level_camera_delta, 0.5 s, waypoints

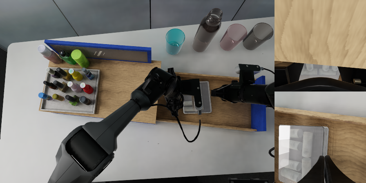R 236 721 155, -43 87 23, 90 42 8, 0. L 95 729 146, 30 95 2, -4 -1 100, 61. Camera 780, -7 97 22, 100 7 0

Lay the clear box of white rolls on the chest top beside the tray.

R500500500 L504495498500501499501
